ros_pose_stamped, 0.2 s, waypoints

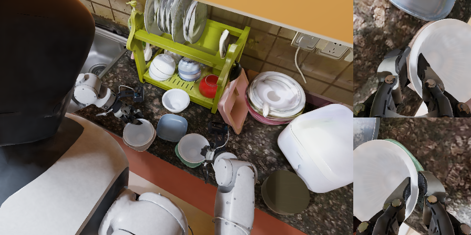R 358 -238 53, 46 49 -74, 48 -84 -26, 9. L 325 66 52, 21 -64 -74, -79 -55 25, 9. Camera 10 -297 850, 44 25 -86, 50 -87 0
right_pose: {position: {x: 0.3581, y: -0.2383, z: 0.0532}, orientation: {x: -0.913, y: -0.196, z: -0.293, w: 0.205}}
right_gripper: {position: 0.0086}
left_pose: {position: {x: 0.3249, y: 0.0664, z: 0.0521}, orientation: {x: 0.846, y: -0.393, z: 0.245, w: 0.265}}
left_gripper: {position: 0.0088}

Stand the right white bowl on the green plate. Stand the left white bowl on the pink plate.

right_gripper: {position: 0.0051}
left_pose: {position: {x: 0.3249, y: 0.0664, z: 0.0521}, orientation: {x: 0.846, y: -0.393, z: 0.245, w: 0.264}}
left_gripper: {position: 0.0050}
